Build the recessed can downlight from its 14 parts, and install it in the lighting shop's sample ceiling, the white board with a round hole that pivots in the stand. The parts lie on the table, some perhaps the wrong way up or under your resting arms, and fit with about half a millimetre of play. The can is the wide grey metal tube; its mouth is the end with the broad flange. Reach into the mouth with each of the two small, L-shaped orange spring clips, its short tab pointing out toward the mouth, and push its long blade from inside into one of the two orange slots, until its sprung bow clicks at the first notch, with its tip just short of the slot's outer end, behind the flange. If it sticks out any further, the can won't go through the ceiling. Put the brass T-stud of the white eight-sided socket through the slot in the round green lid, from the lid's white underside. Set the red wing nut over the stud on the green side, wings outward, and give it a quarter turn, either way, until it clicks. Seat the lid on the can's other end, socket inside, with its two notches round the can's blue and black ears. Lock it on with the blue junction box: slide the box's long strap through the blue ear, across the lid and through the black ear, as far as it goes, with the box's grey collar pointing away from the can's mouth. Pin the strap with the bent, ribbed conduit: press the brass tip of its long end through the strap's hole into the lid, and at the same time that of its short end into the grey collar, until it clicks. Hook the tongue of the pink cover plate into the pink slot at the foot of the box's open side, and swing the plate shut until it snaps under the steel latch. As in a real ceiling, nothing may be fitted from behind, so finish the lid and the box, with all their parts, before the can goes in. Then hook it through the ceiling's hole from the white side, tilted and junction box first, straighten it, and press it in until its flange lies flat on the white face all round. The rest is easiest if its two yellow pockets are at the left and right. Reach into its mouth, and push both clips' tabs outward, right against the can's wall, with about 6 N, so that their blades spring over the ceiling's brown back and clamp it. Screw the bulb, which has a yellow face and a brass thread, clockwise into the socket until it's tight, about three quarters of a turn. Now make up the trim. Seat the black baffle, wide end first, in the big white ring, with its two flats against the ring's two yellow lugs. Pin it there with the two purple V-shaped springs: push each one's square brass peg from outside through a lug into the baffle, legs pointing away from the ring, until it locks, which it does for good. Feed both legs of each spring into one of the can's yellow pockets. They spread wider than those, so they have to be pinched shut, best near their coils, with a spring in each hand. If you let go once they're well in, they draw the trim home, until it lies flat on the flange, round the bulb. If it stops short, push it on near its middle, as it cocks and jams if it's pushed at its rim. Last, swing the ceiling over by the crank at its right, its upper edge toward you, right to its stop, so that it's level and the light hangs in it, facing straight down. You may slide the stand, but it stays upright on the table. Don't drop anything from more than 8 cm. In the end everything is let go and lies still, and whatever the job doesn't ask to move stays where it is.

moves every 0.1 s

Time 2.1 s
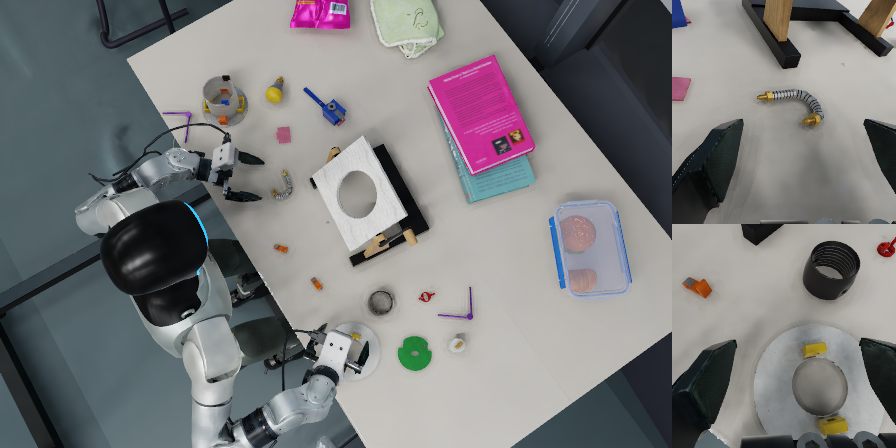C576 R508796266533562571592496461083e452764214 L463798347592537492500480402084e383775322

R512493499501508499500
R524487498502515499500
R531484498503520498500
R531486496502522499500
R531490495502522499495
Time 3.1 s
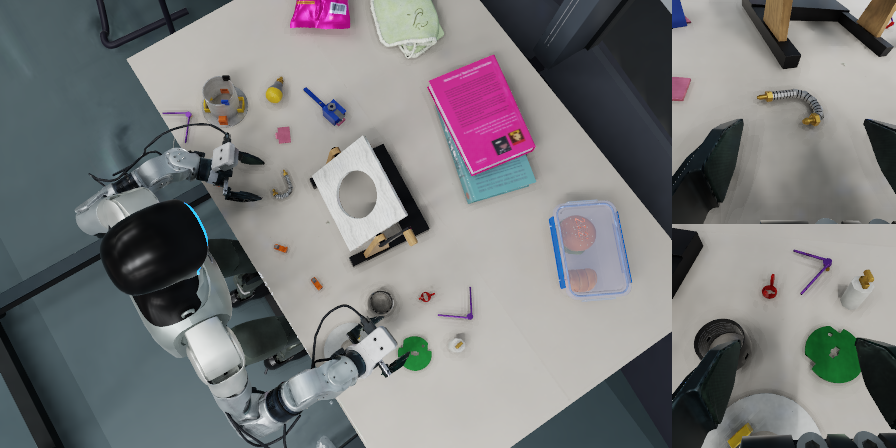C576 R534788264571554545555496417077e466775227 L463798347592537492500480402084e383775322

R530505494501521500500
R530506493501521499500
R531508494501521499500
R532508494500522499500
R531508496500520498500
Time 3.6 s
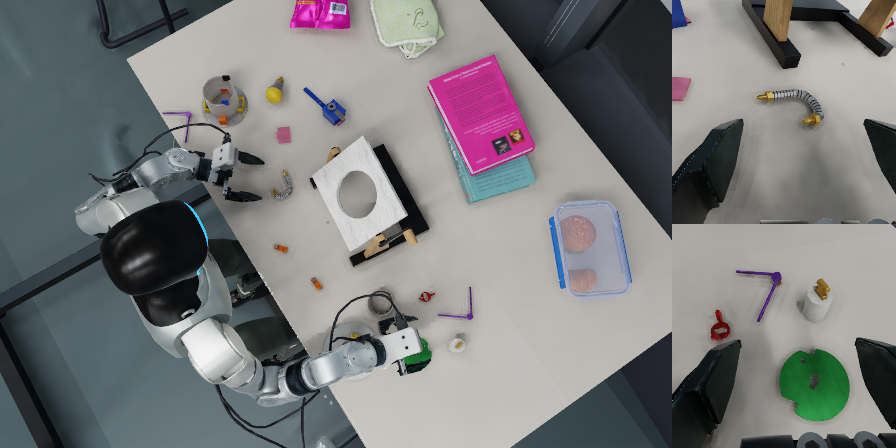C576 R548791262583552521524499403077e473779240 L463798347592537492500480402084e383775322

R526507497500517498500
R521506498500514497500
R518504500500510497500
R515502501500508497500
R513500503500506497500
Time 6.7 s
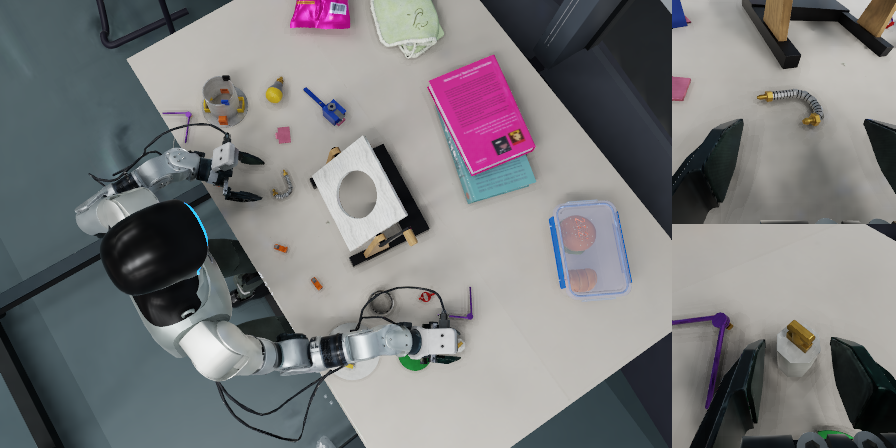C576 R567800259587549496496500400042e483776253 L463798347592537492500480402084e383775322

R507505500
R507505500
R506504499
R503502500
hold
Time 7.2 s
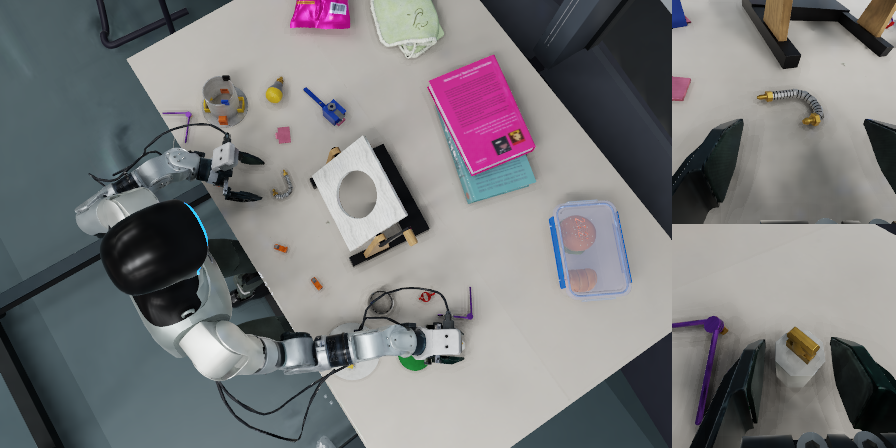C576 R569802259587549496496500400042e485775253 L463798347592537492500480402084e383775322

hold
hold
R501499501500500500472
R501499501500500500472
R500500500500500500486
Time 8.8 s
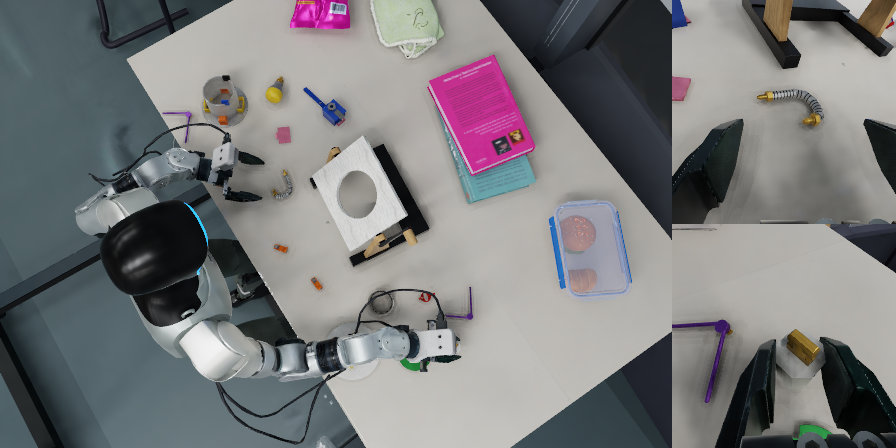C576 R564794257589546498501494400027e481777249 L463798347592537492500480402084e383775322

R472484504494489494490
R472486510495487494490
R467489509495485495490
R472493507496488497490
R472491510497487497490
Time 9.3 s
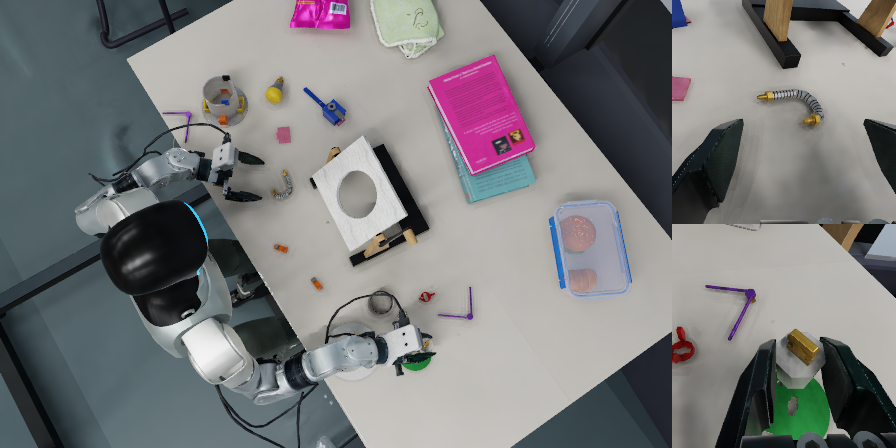C576 R551790260591540512520484403027e469781239 L463798347592537492500480402084e383775322

R467495510496485498490
R471497506496487499490
R471496509498486499490
R467497511498485500490
R470499508498487500490
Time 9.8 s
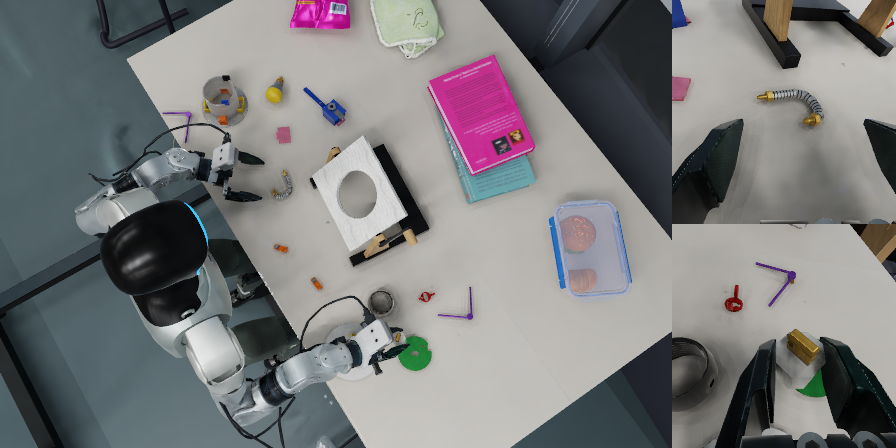C576 R537790264586541530541478412027e459779230 L463798347592537492500480402084e383775322

R470498510499487501490
R466500510500486502490
R469501508500487502490
R469500509500487502490
R466501510501486503490
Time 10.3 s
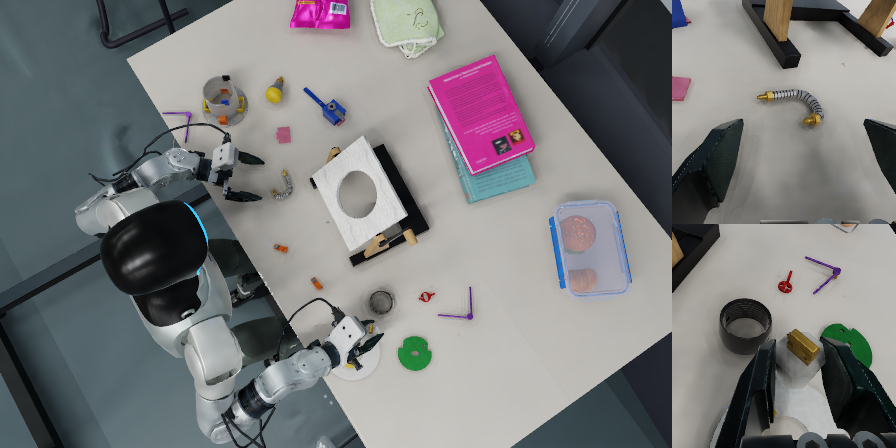C576 R523791268576545547560479423027e450775224 L463798347592537492500480402084e383775322

R467502509501488504490
R467502509502487504490
R464503510502486505490
R467503508502488505490
R466502509503488505490e485480487
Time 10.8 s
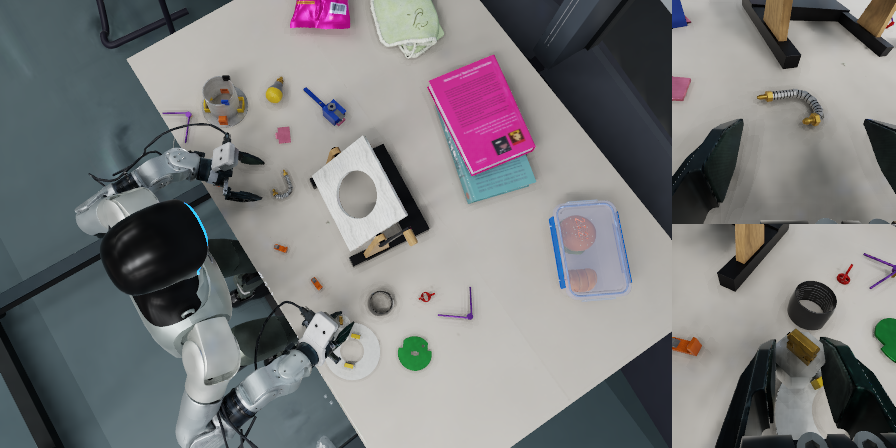C576 R509792273563548562575485436027e443769219 L463798347592537492500480402084e383775322

R463503510503488506490e485478487
R465503509504489506490
R466504510505489506490
R463507509505488507490
R470508505503491506490
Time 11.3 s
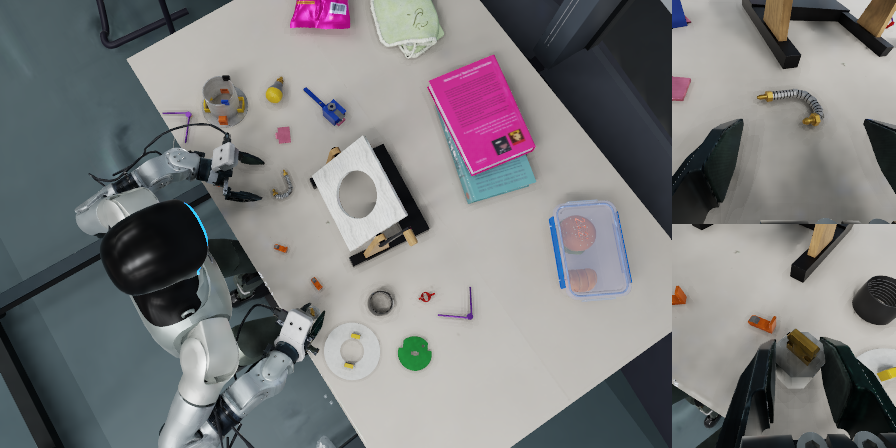C576 R492794278544548576588496452027e437762215 L463798347592537492500480402084e383775322

R482515501502496504490
R491522499501499503490
R495521497
R497514496
R498510496
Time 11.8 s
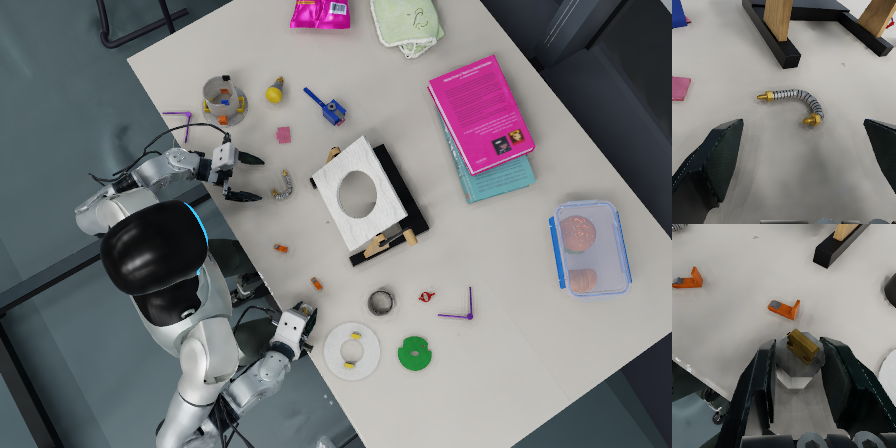C576 R489800280539548579590498456027e436763216 L463798347592537492500480402084e383775322

R498510495e500498499
R498508495e500497498
R498505495
R499503496500502502516
R499503496500502502516
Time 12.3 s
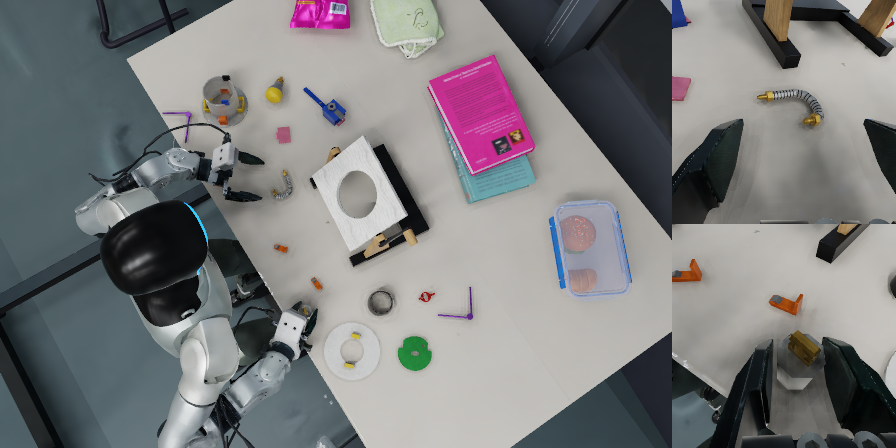C576 R489801280539548579590498457036e437763216 L463798347592537492500480402084e383775322

R499503495499502502511
R498503495499502502500
R499502496
R501501497
hold
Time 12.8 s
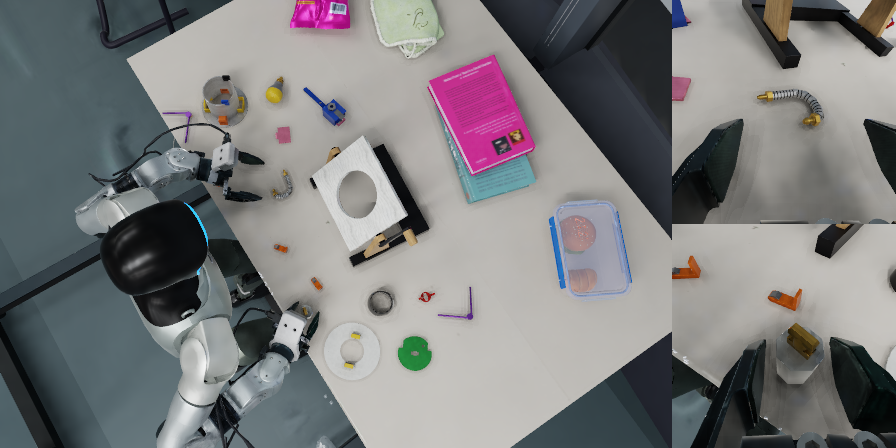C576 R488802279539549578590499456041e436762216 L463798347592537492500480402084e383775322

R497497492
R494494488
R494490488
R497491495
R498492496
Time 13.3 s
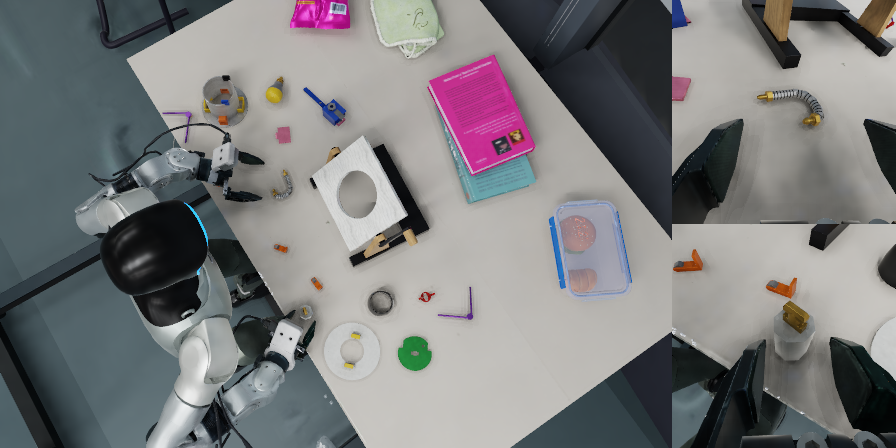C576 R486800274540550577589499454041e433757215 L463798347592537492500480402084e383775322

R497493496
R496493494
R497493495
R497494495
R497494495
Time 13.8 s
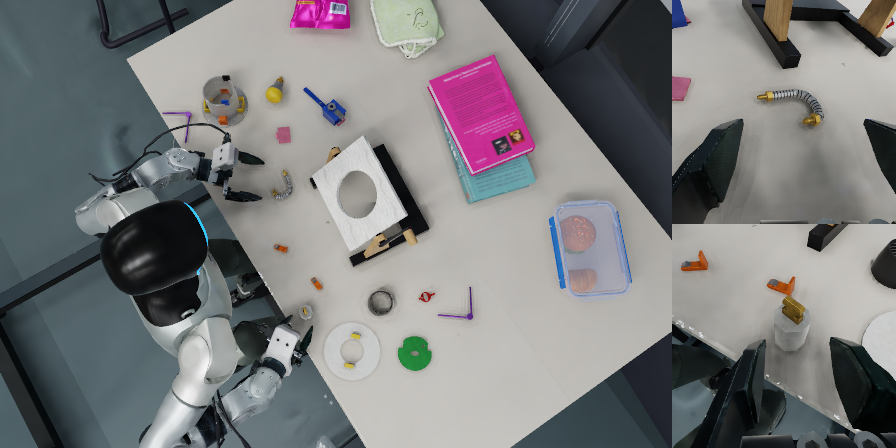C576 R485798271540549577589499454041e431754214 L463798347592537492500480402084e383775322

R497495496
R499497499
R499498501
hold
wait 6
R512495491499504501506
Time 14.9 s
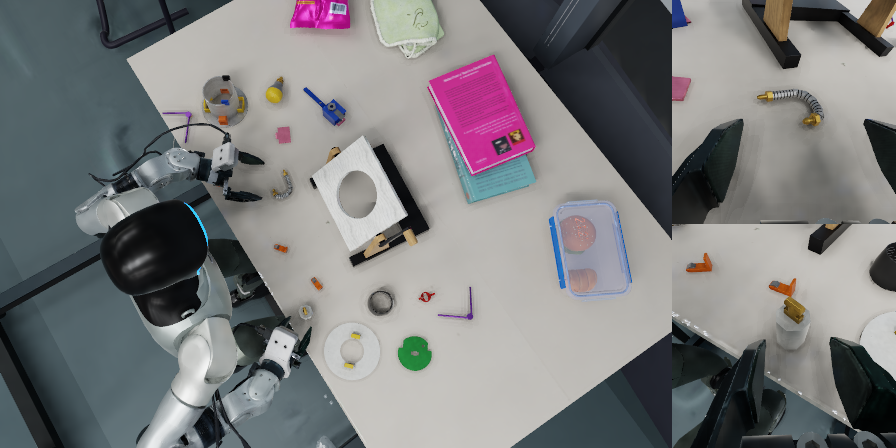C576 R485797271540549578589499455043e431753213 L463798347592537492500480402084e383775322

R523490482499508502506
R531487476499511503500
R522491483499508502500
R523491483499509502509
R529490481498511502509
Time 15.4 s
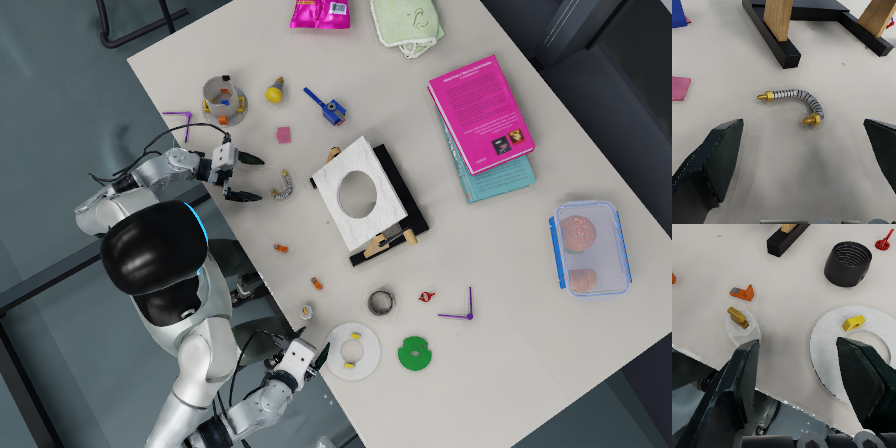C576 R495792263547552572583501445053e435751211 L463798347592537492500480402084e383775322

R536488476498514503500
R538490476498516503509
R540491475498518503509
R534494478497516504505e521496494
R535495478497518504509e524496494
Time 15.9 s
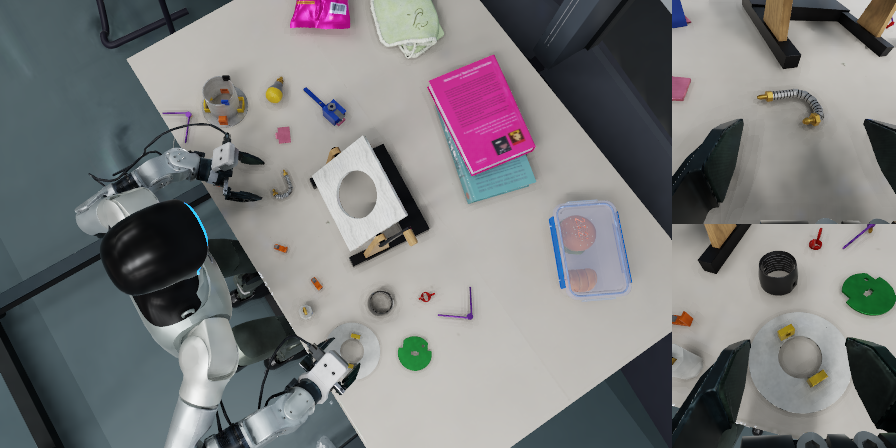C576 R509788256558556559570503429066e443751209 L463798347592537492500480402084e383775322

R539496479497520504508
R530497483498516503500
R528500484497516504509
R532501485497519504509
R537504489497522504509
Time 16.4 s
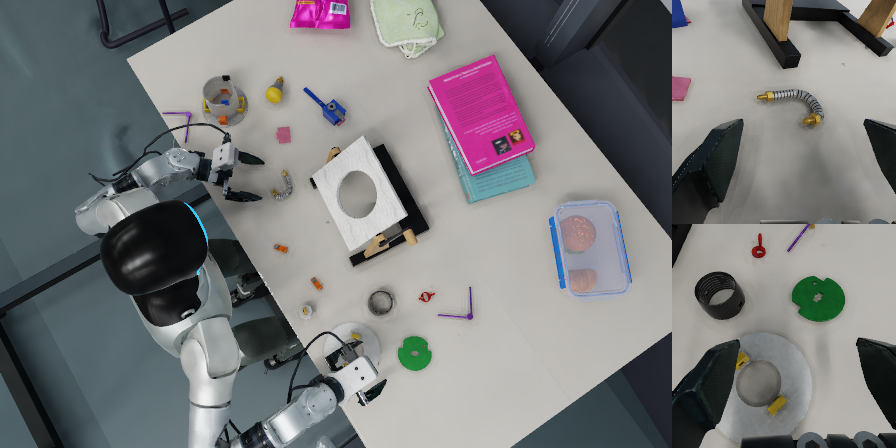C576 R523788251567561542551503414080e455752209 L463798347592537492500480402084e383775322

R533510490497524506505
R528514494496523506500
R523515497496520506500
R516513498496515505500
R511512499497512504500
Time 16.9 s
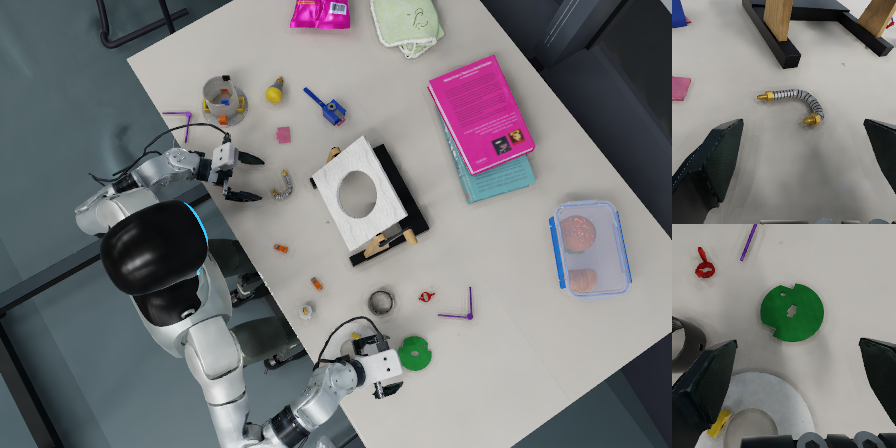C576 R533793252571568520525503403083e467758214 L463798347592537492500480402084e383775322

R509510500497510502500
R508508502499509501500
R508505502499507500500
R508503501499507500500
R509502501499506500500
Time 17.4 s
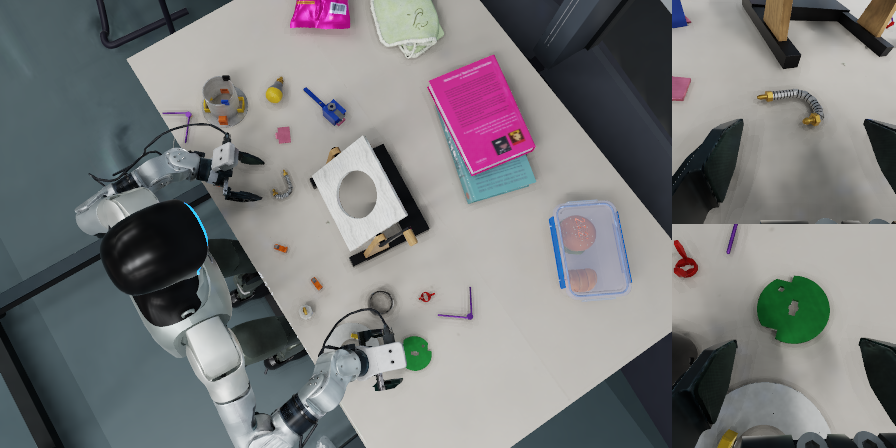C576 R535797254570570512516501401083e471762217 L463798347592537492500480402084e383775322

R508502502500506500500
R508501502500506499500
R507499501500505499500
R507497499499503499500
R506495498
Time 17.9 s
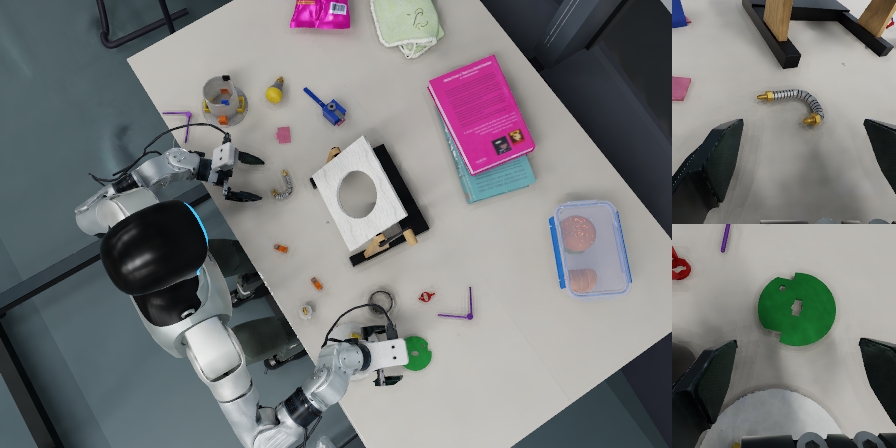C576 R535799255569572508511500401083e473764220 L463798347592537492500480402084e383775322

R506495498
R506494498
R506494498
R505495498
R504496499
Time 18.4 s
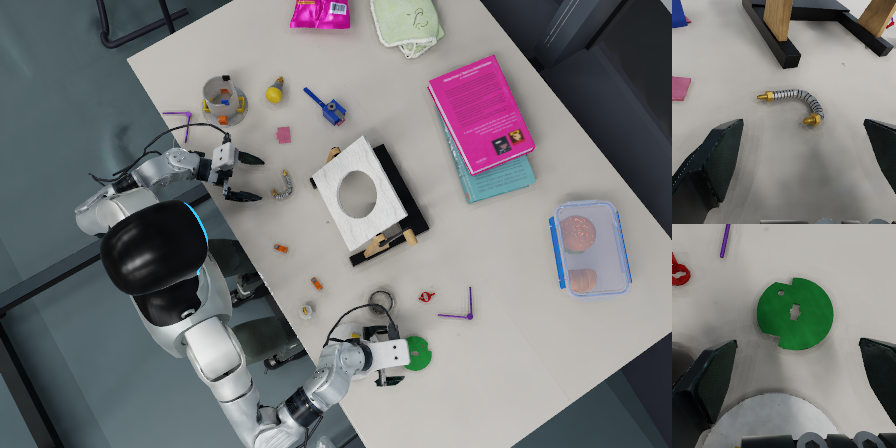C576 R536798255570571507510500401083e473764220 L463798347592537492500480402084e383775322

R502498499
hold
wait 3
R507506501
R513511501
R512513501500500499500
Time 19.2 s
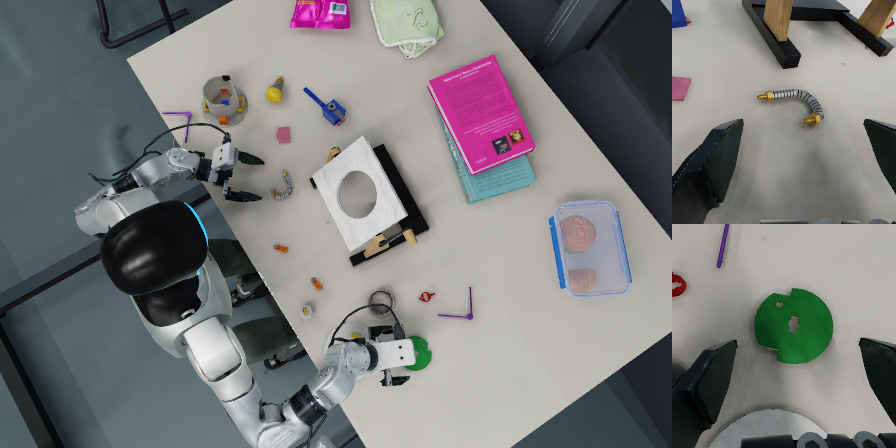C576 R540800255571570507510500400083e475765221 L463798347592537492500480402084e383775322

R509513501
R508511502
R509509502
R507509502
R506508502
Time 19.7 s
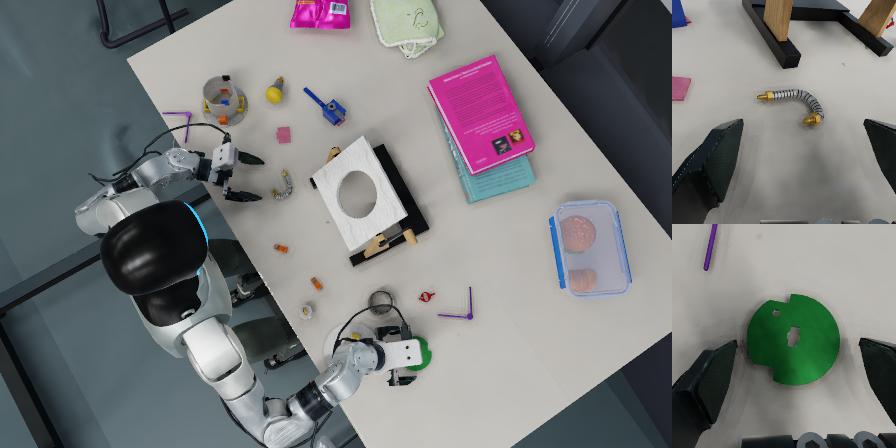C576 R543803255571570506509499400083e476766223 L463798347592537492500480402084e383775322

R503506502
R503505502
R505505503
R505505503
R503504502
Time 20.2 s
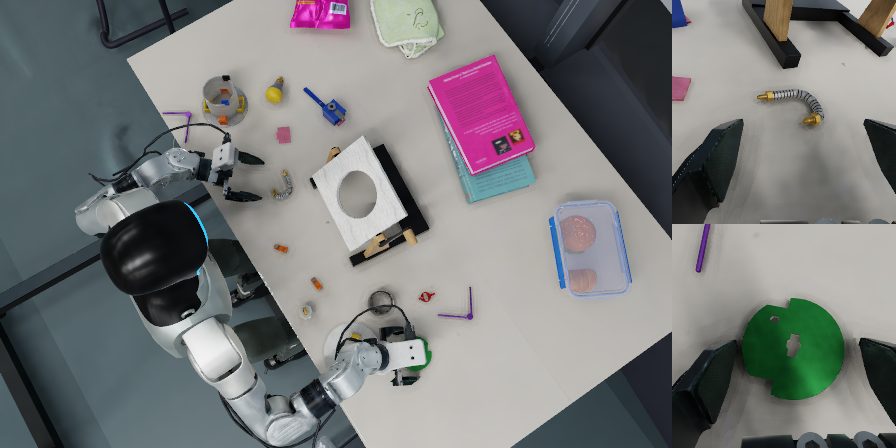C576 R545805255571570506509499400083e478766225 L463798347592537492500480402084e383775322

R501502503
R499502503
R499502503
R499502503501499500476
R499502503501499500476
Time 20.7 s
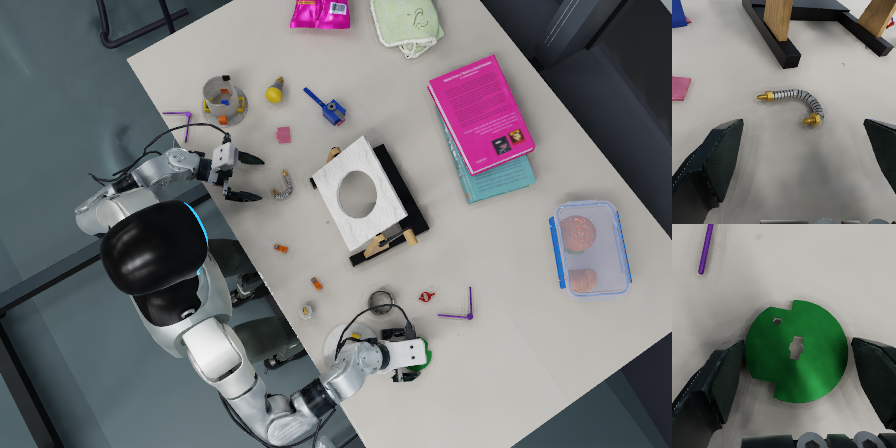C576 R545806255571570507510500400071e478767225 L463798347592537492500480402084e383775322

R499502501500500500487
R499502501500500501489
R499502501500500501489
R498502501500499501489
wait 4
R498487500501498498490
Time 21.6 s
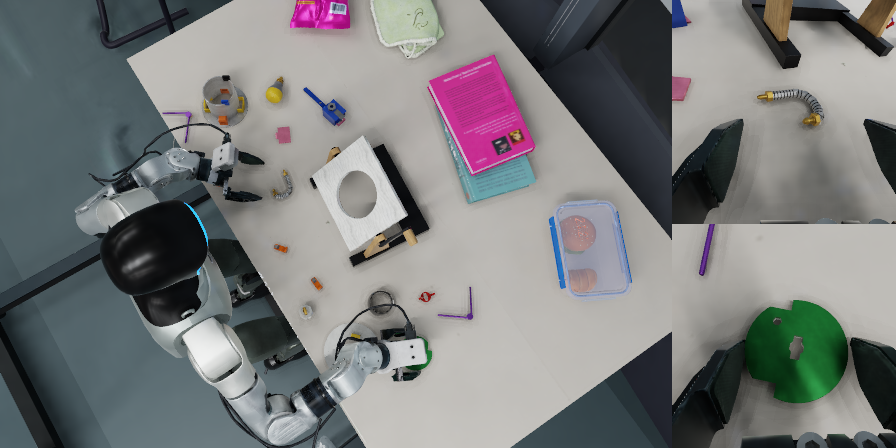C576 R545806255571570507510500401070e477766224 L463798347592537492500480402084e383775322

R497473500502496496490
R497469501503492491490
R501468504506488484490
R500473506506484482490
R501471506505483481490
